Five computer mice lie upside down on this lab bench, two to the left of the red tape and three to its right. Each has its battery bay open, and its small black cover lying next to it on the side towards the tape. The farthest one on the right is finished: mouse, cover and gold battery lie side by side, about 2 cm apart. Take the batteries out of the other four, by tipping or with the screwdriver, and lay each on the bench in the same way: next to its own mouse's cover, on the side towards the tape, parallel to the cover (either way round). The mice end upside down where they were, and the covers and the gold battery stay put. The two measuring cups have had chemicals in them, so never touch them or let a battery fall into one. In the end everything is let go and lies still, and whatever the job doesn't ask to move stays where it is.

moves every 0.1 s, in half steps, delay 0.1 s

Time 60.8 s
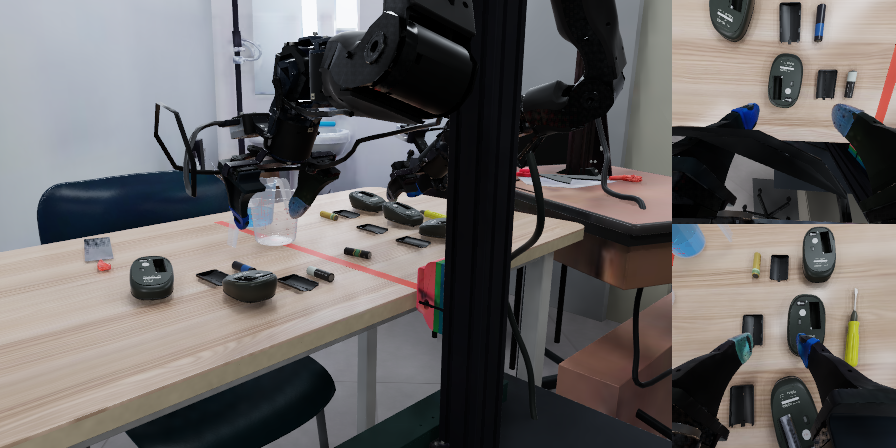C514 R528555527452567557577500564047e590503462 L473546432471591530572500569079e512496370

R472504448493490495500
R471506441494490493500
R462508427493488495500
R473506447495492498500
R472506448495492496500
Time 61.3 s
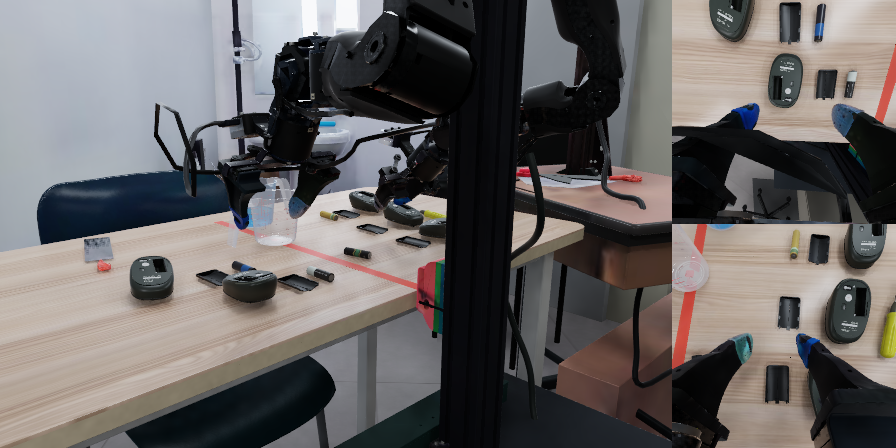C514 R521557513450572549571500571047e589503459 L473546432471591530572500569079e512496370

R471508441494490493500
R461508426492488494500
R472504450495492496500
R472506450495492496500
R470512443496490494500
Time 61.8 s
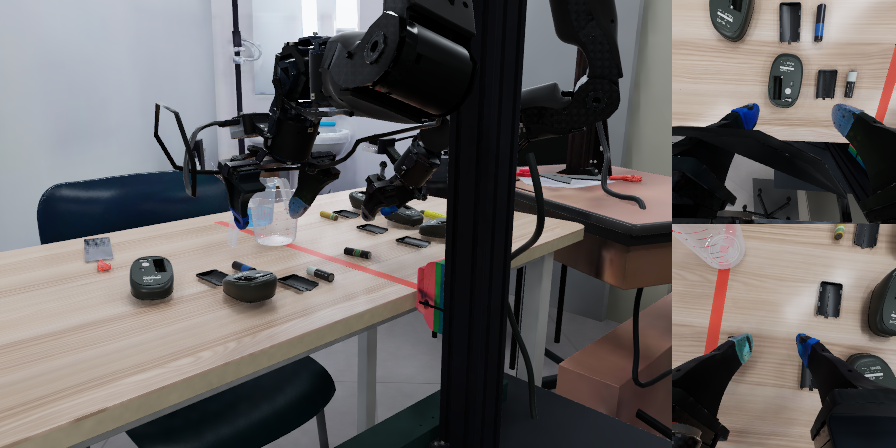C514 R514559500451576542565500576047e586504456 L473546432471591530572500569079e512496370

R464514434493488495500
R474510454495492496500e486504502
R481516468497494497500e486504507
R485522474498494495500
R489526475498496495500
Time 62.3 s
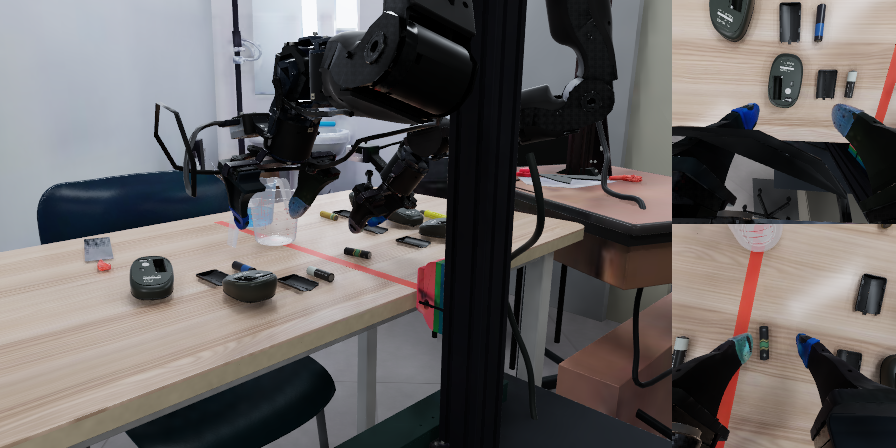C514 R508562489451580536559500581047e583505455 L473546432471591530572500569079e512496370

R487518479
R489514484499498497500
R495514491
R497514497
R501516498e499500513
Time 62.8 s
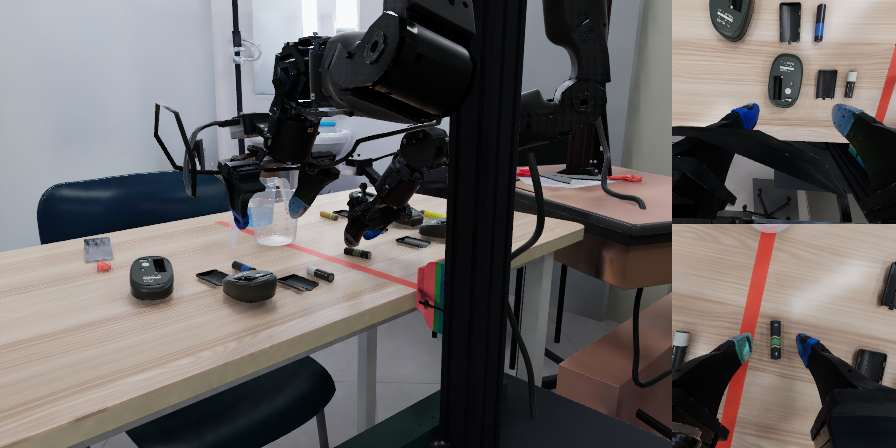C514 R507566485452581533558500582047e580506454 L473546432471591530572500569079e512496370

R498516499e498500514
R501516503
R503512503
R503506499
hold
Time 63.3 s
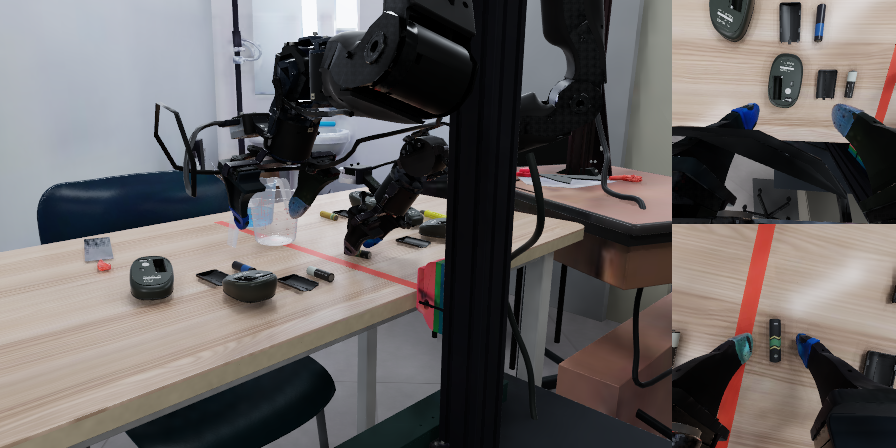C514 R506569485452581533557500582047e579506456 L473546432471591530572500569079e512496370

hold
hold
R500500500500500500460
R500500500500500500460
R500500500502500501467
R500500500502500501487
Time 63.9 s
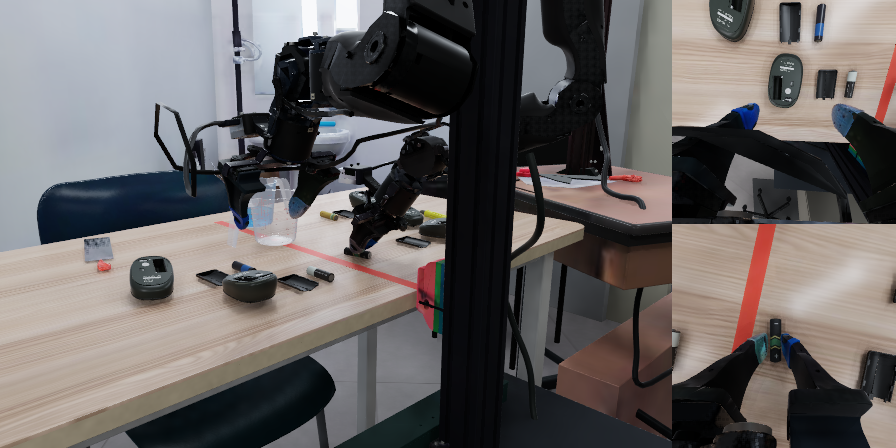C514 R506569485452581533557500582013e579506456 L473546432471591530572500569079e512496370

R502502501500500500489
R502502501500500500489
R500500500500500500489
R501482513500502500490
R501462527500506500490
R498464554501512503490
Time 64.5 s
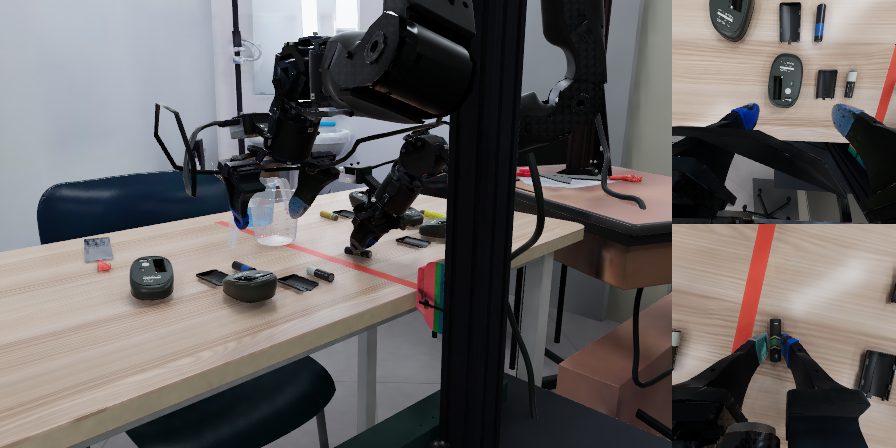C514 R507568486453582533558500582012e579506456 L473546432471591530572500569079e512496370

R498476574501514503490
R500484583502516501490
R500490555503510499490
R501496553502510501490
R500502564500512500490
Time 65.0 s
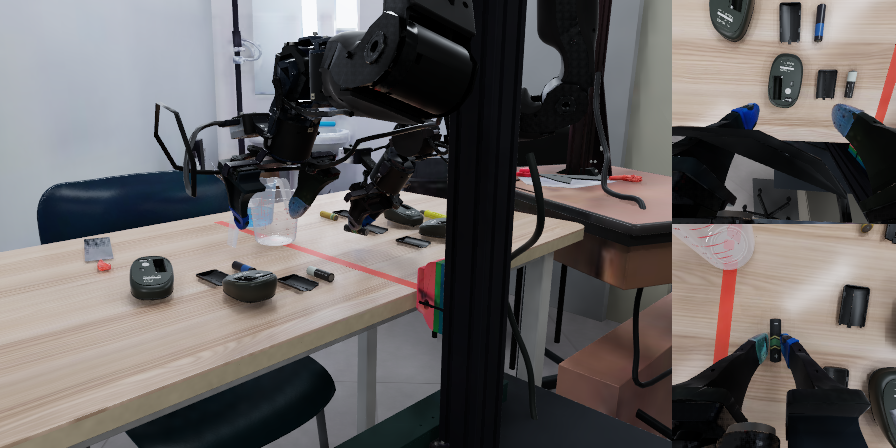C514 R507563500456581539566500575012e577506461 L473546432471591530572500569079e512496370

R502500575500514500490
R498494558502510501490
R498502543502508501490
R499508537500506500490
R499508537500508500490
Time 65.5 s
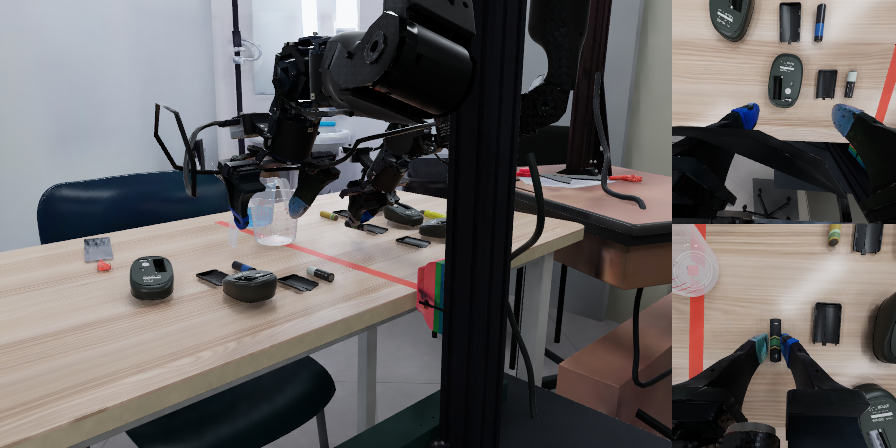C514 R508565512460581542572499569012e573506466 L473546432471591530572500569079e512496370

R497504531501506503490
R497504523
R496504514499502502490
R497506507
R497510503
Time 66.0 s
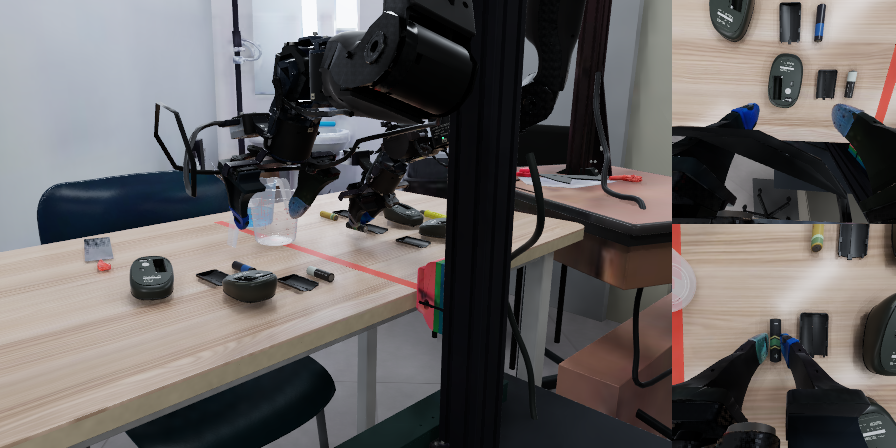C514 R508566518462581544575499566012e570505468 L473546432471591530572500569079e512496370

R497514501
R497514503
R495508502
R495502502500502500514
R498502499500502500514
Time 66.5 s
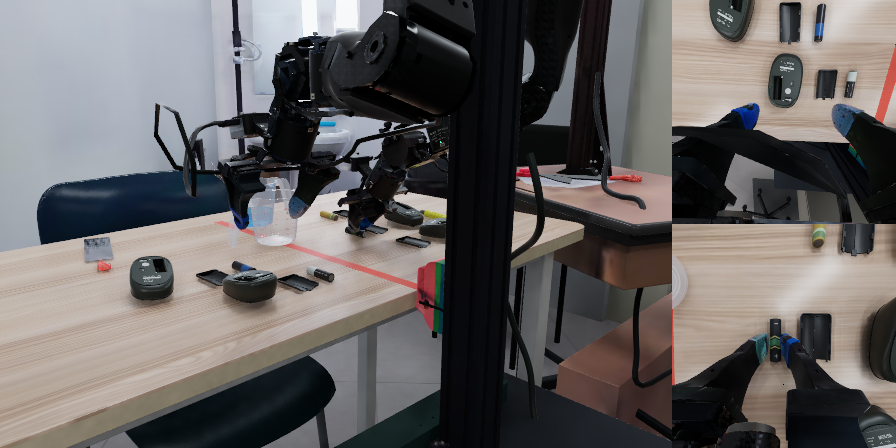C514 R508569519462581544575499566013e569505469 L473546432471591530572500569079e512496370

R498502499500500500511e503498508
Re504498511
hold
R500498504
R500500500
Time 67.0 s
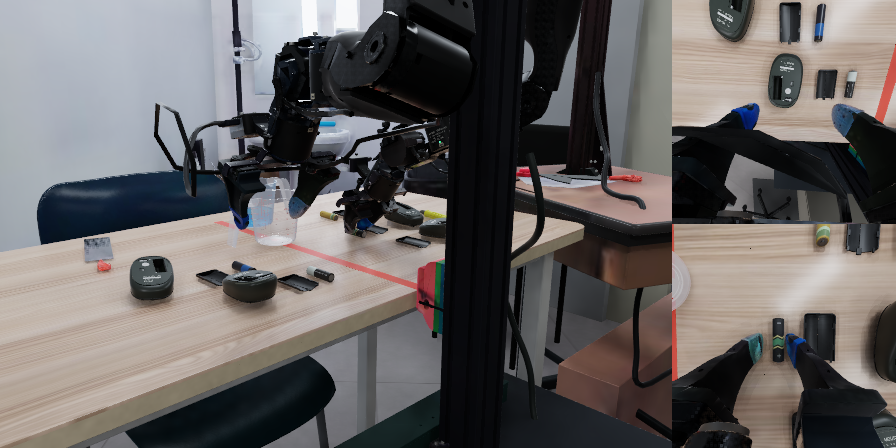C514 R507569518461581544575500566024e568505470 L473546432471591530572500569079e512496370

hold
hold
hold
hold
R500482500500500500508
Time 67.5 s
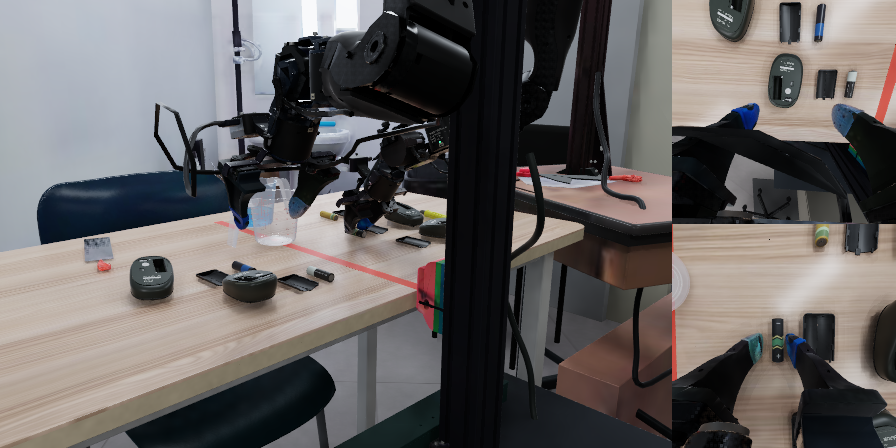C514 R507569518462581544575500566024e569505470 L473546432471591530572500569079e512496370

R500466500500500500508
R517446497506496507540
R539440491510494511540
R568462484514492513535
R577482484516490514516
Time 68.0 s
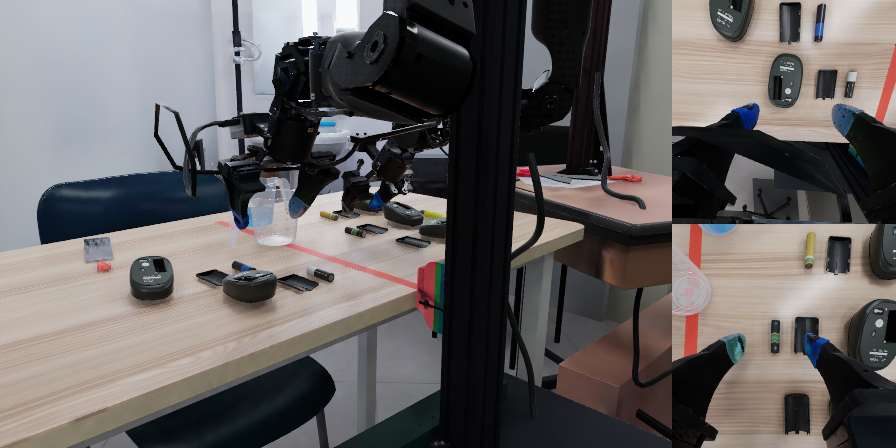C514 R511559518456576548574501568068e578504468 L473546432471591530572500569079e512496370

R578496482515490511506
R576498481514490513500
R576496481513490515500
R579500480512490512500
R579500480512490512500
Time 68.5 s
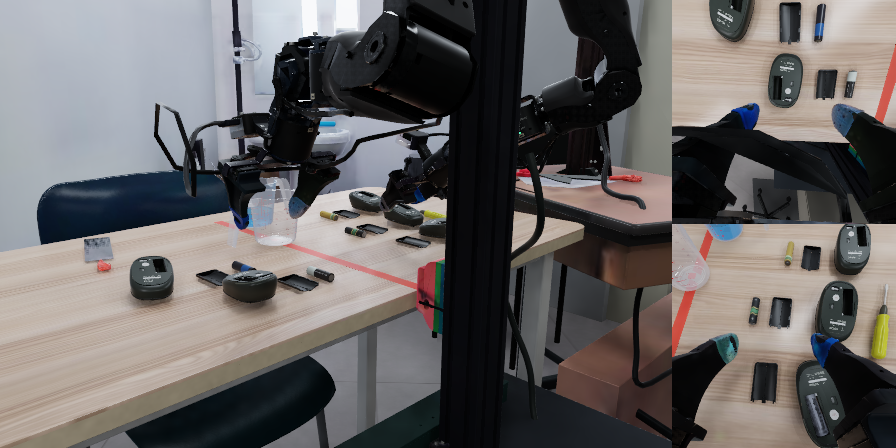C514 R528556515442562553568500573079e598499462 L473546432471591530572500569079e512496370

R579500480511490514500
R578506482510492511500
R569508482509494509500
R555506485508494508500
R544504489506494507500
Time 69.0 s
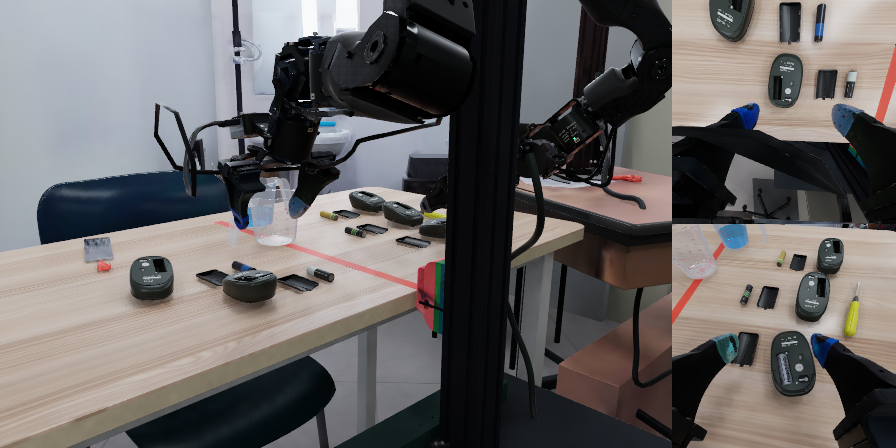C514 R543555512431547555563500578079e608492458 L473546432471591530572500569079e512496370

R536504492504496506500
R527504492503496503500
R523504493503496503500
R519502495503496503500
R519502495503498503500
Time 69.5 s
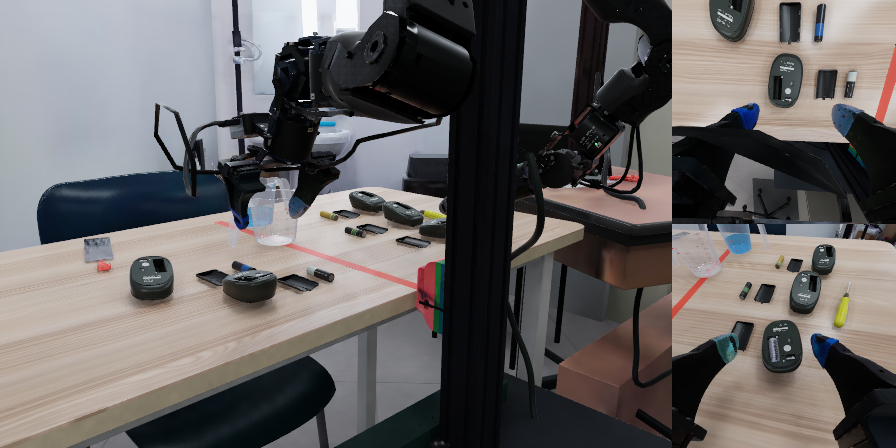C514 R550555511427541555561501580079e610490458 L473546432471591530572500569079e512496370

R518502495503498503500
R517502492503498503500
R514502493
R507504494
R502502495
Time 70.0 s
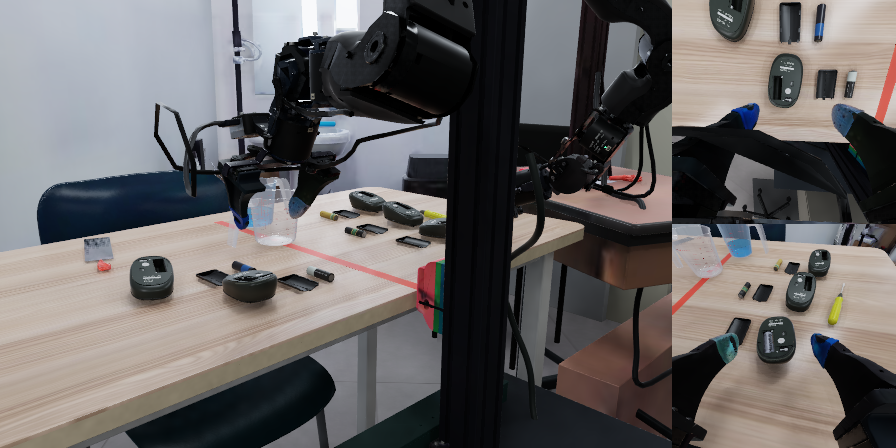C514 R554555510426537556560500580079e610490458 L473546432471591530572500569079e512496370

R502500496
hold
hold
hold
hold
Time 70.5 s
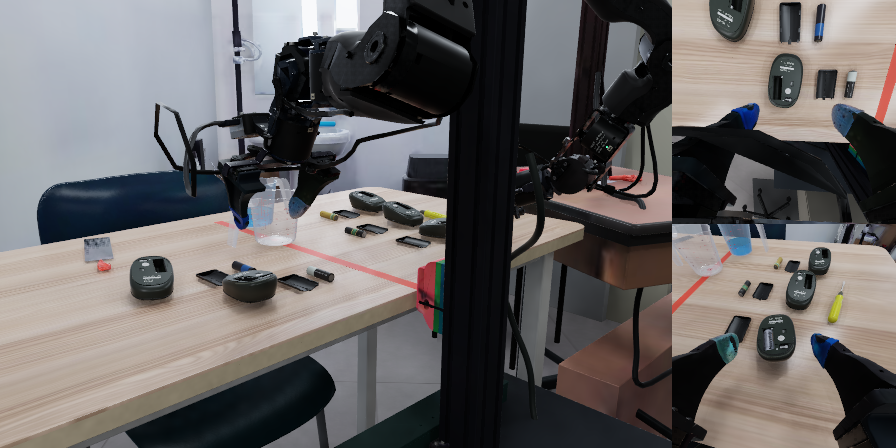C514 R554556510426538555560500580079e609490458 L473546432471591530572500569079e512496370

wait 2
R489516506500496500500
R479530513500494500500
R478540516500496500500
R478540514499496502500
R485534509
R489524506
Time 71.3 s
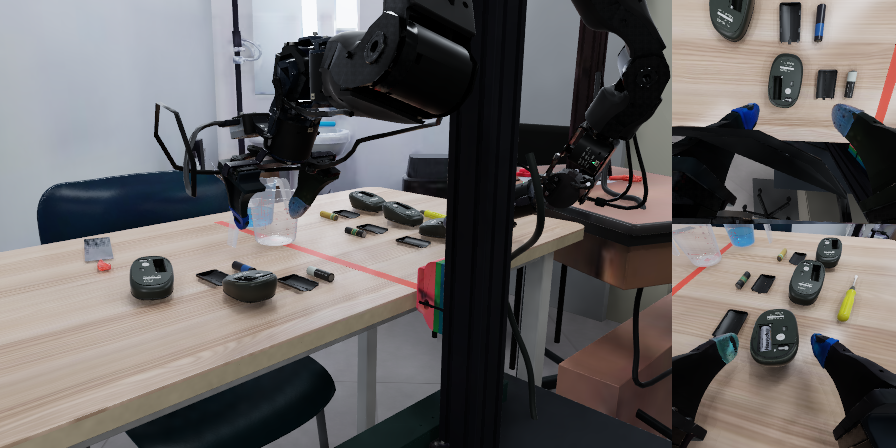C514 R551563512423538552556500583079e604495461 L473546432471591530572500569079e512496370

R495514502500500500460
R496506500500500500460
R498502499500500500460
R498502499500500500460
R498502499500500500460
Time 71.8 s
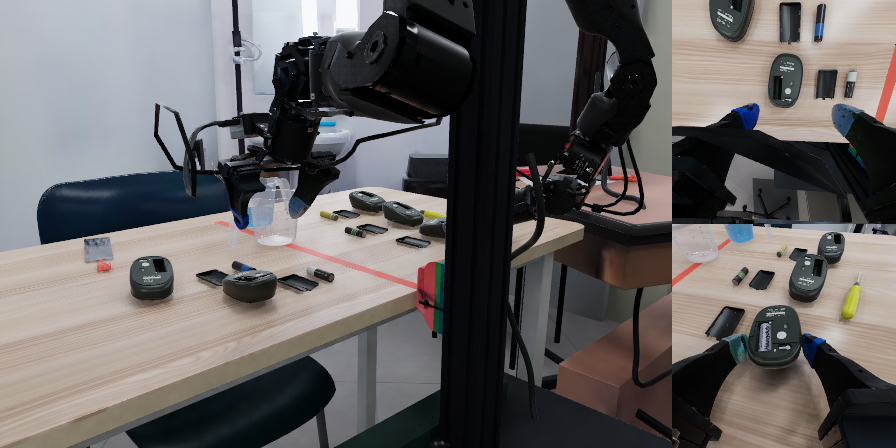C514 R550565513423538552556500583057e601497462 L473546432471591530572500569079e512496370

R498502499500500500460
R496484498506498496490
R495466498512496492490
R484456493521490487490
R476458494528488482490
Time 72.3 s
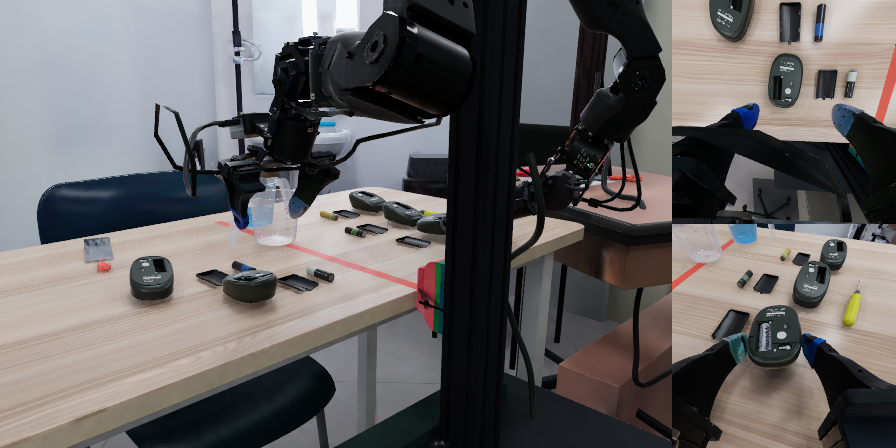C514 R549562512424538552554494584057e603495461 L473546432471591530572500569079e512496370

R462464488532488481490
R454468484532488481490
R448474479530488482490
R443474479530488482490
R442476479530490481490
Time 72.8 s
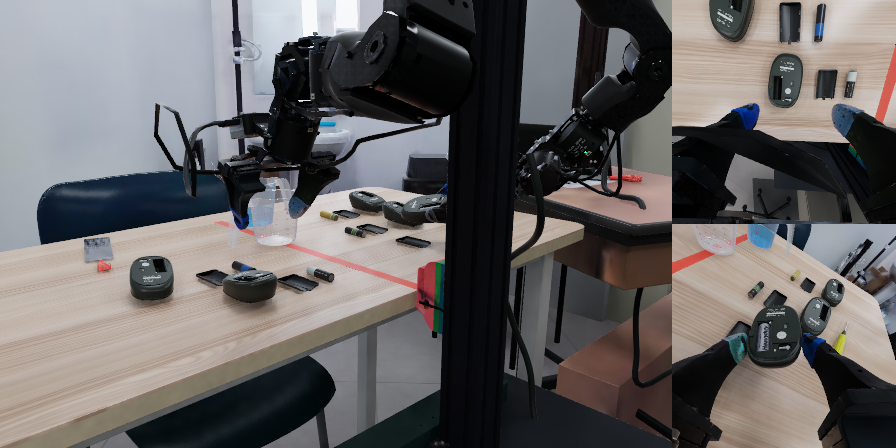C514 R540555509426539555541462583057e606493460 L473546432471591530572500569079e512496370

R439476480531490483490
R436476481531490483490
R440478482530490482490
R442478483530488482490
R444480484530488482490
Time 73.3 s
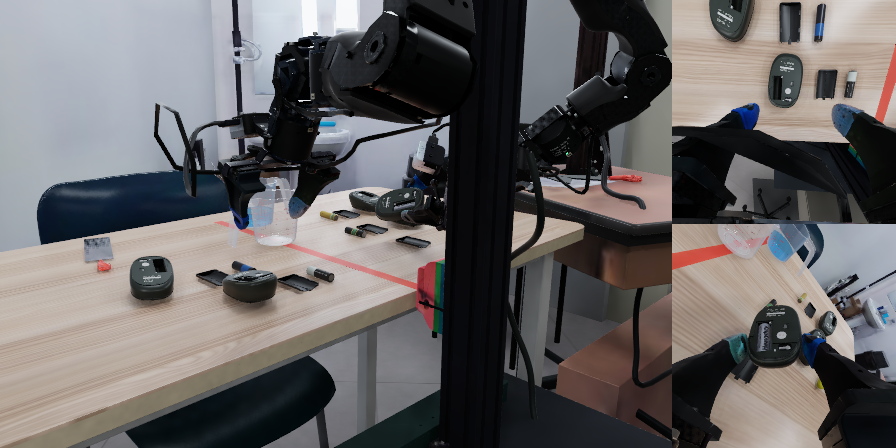C514 R527551504428539558522434572057e602496460 L473546432471591530572500569079e512496370

R447484486530490482490
R449486486530490482490
R455490487530490481490
R459496489529488480490
R465502489527488479490
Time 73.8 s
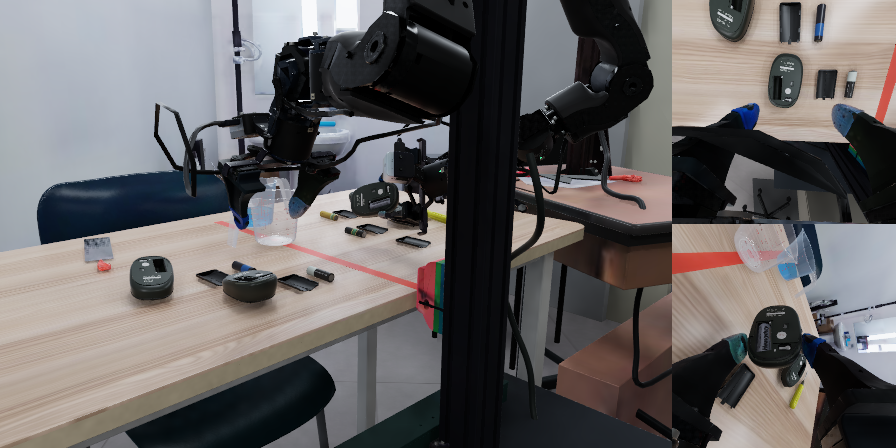C514 R515548500429536561502415553057e596500461 L473546432471591530572500569079e512496370

R469504491528488477490e474514495
R473508492528488477490e474512495
R476512494528488477490
R482514496528488477490
R485516495528488477490
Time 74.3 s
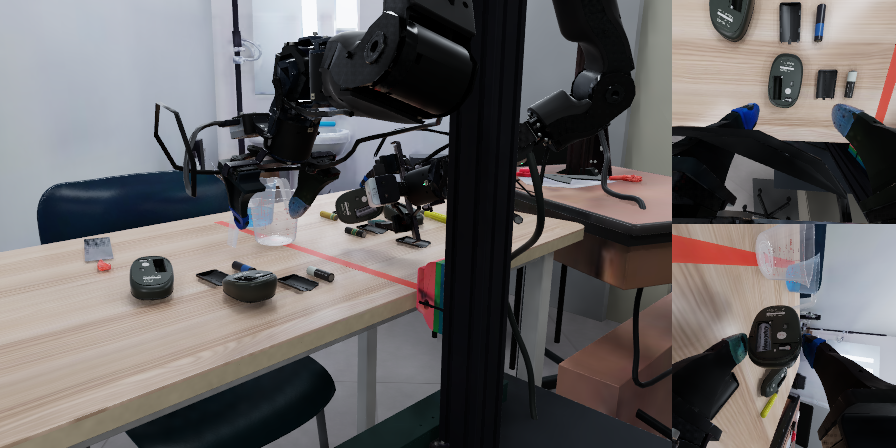C514 R509550497430536562478407529057e590503461 L473546432471591530572500569079e512496370

R488518497528486477490
R490518498528486477490
R495510502517492486490
R496510500515494487490e488500527
R497510503520492485490e485498535
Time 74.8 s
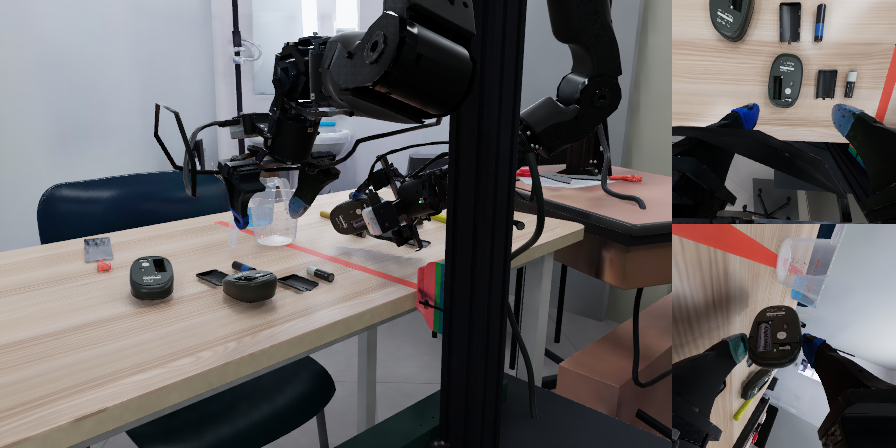C514 R506554496430536562460409508057e586504462 L473546432471591530572500569079e512496370

R497510503517488486490
R501510507521490483490
R500510504527488479490
R499512502526488476490e481496529
R497506503524488480490e480494535
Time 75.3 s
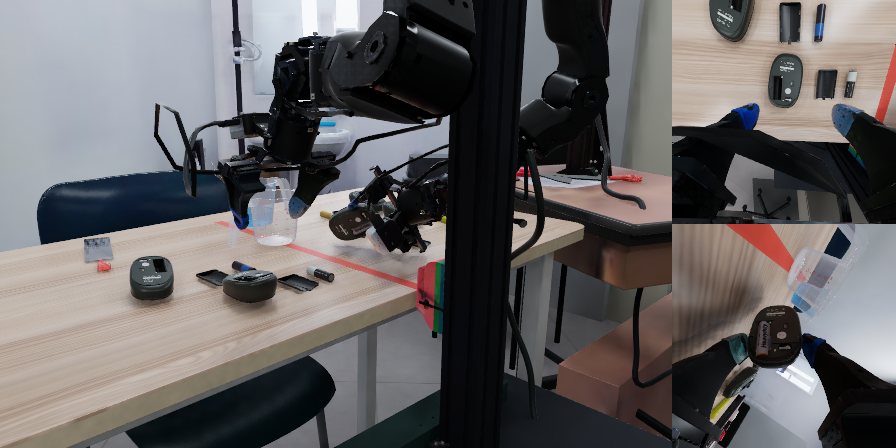C514 R506557495430536562446417488057e583504467 L473546432471591530572500569079e512496370

R494500504520488485490
R500500509517492486490
R502500505510496491490
R503498503
R503498503
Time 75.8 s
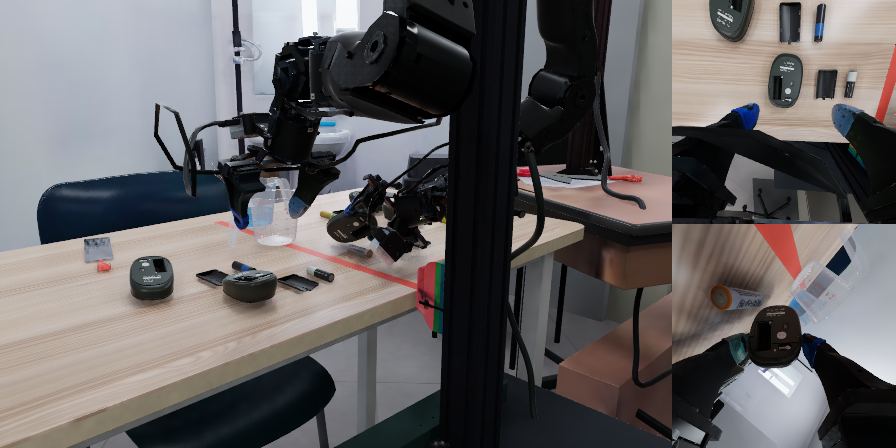C514 R505558495430536561438426474057e580503471 L473546432471591530572500569079e512496370

hold
Re496498509
Re496498509
R498498504
R500498504
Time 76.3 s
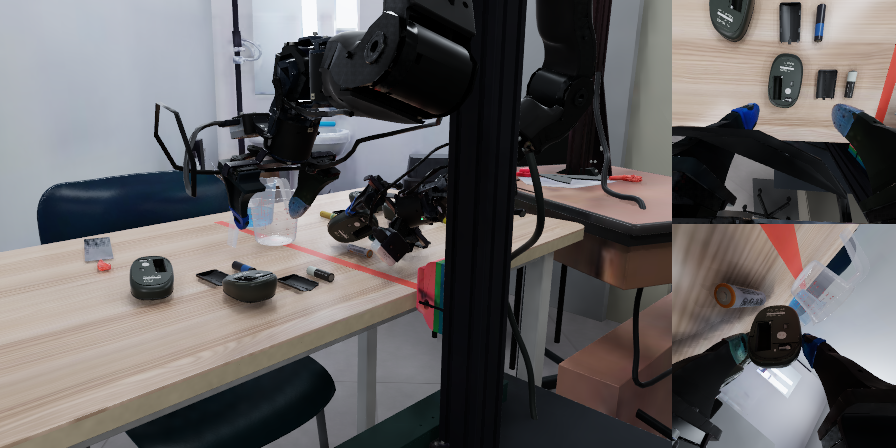C514 R505558495430536562438426473057e580503472 L473546432471591530572500569079e512496370

hold
hold
hold
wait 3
R500494500492504508490
R498486499485506513490
